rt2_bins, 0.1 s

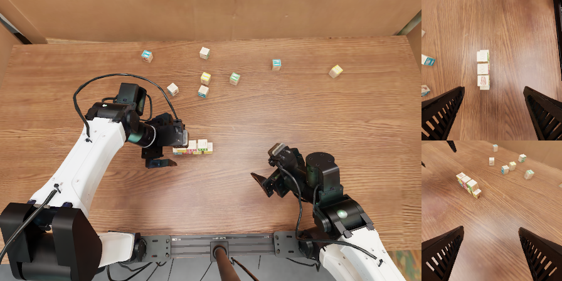R 218 -131 122, 57 51 -64, 66 -75 0, 94. L 273 134 133, 1 -50 -87, -100 1 -1, 94. Camera 66 33 790, 32 -1 -95, -3 -100 0

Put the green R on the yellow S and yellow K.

1 128 128 128 128 128 128 0 128 128 128 128 128 128 0
